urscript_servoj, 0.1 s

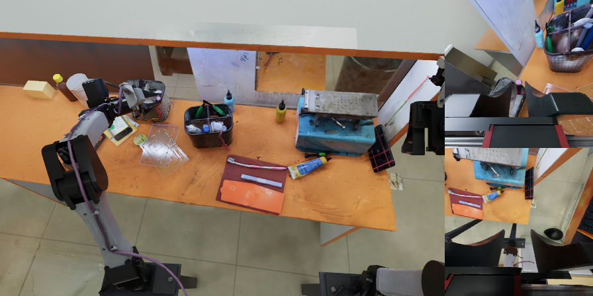R joints -12 87 113 -88 -6 -12, 280 -358 319, 47 0 -88, 2 -100 1, 62. L joints 17 129 95 -7 72 66, 555 325 132, 51 -84 -20, -81 -38 -45, 30. Camera -2 4 854, 45 10 -89, 6 -99 -8
servoj([-0.2040, 1.5221, 1.9783, -1.5435, -0.1033, -0.2014]) # right
rq_move(74) # right
servoj([0.3006, 2.2511, 1.6665, -0.1204, 1.2618, 1.1590]) # left
rq_move(168) # left

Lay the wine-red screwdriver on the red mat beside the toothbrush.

rq_move(77) # right
servoj([0.2875, 2.2538, 1.6660, -0.1030, 1.2397, 1.1392]) # left
rq_move(165) # left
